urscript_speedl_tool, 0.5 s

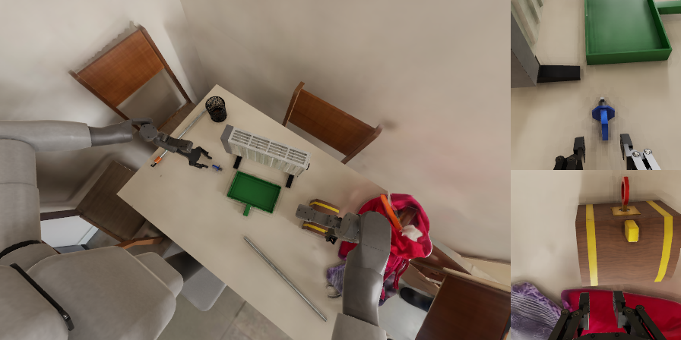R 258 709 -19, 7 100 -1, 37 -1 93, 24. L -214 823 265, 77 58 -27, -34 1 -94, 36. Camera 871, 0 96 27, 100 0 0

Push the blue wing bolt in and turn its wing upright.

speedl(in_tool([0.000, 0.000, 0.000, 0.00, 0.00, 0.00]), a=5) # right
rq_move(172) # right
speedl(in_tool([-0.010, 0.007, 0.006, 0.00, -0.03, 0.00]), a=5) # left
rq_move(131) # left
